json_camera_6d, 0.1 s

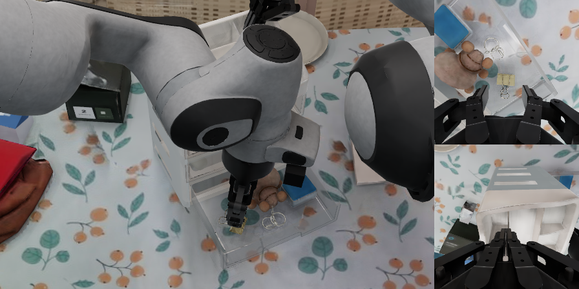R 56 -182 1046, -33 69 64, 42 71 -56, 2. L 33 90 1058, -9 63 77, -21 74 -64, 47. Camera 965, 0 -61 -79
{"right": {"position": [0.056, -0.182, 1.046], "rotation": [0.845, -0.077, 0.529, 0.417, 0.715, -0.562], "gripper": 0.002}, "left": {"position": [0.033, 0.090, 1.058], "rotation": [0.974, 0.217, -0.065, -0.208, 0.741, -0.638], "gripper": 0.047}}

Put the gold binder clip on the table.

{"right": {"position": [0.057, -0.169, 1.052], "rotation": [0.838, -0.088, 0.539, 0.433, 0.710, -0.556], "gripper": 0.000}, "left": {"position": [0.035, 0.104, 1.081], "rotation": [0.981, 0.185, -0.052, -0.174, 0.742, -0.647], "gripper": 0.047}}
